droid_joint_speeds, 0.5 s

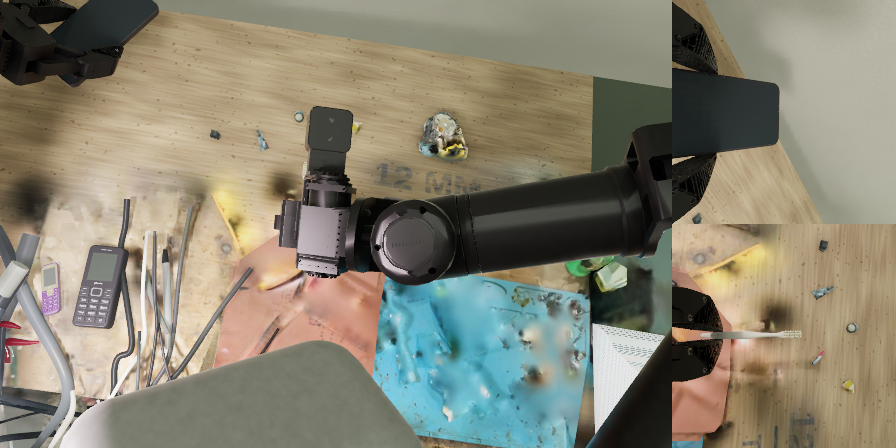R joints 69 -140 -55 -134 -158 -15 -66, 379 -96 73, 31 -3 -95, -10 -100 0, 7. L joints -38 21 -11 -98 -11 67 -58, 635 181 127, 58 -52 -62, -67 -75 0, 77. Camera 149 0 850, 28 -17 -95, -5 -98 17

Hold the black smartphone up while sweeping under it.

[0.04, -0.09, -0.04, 0.08, -0.03, -0.01, 0.00, 1.00, 0.00, 0.00, 0.00, 0.00, 0.00, 0.00, 0.00, 0.35]
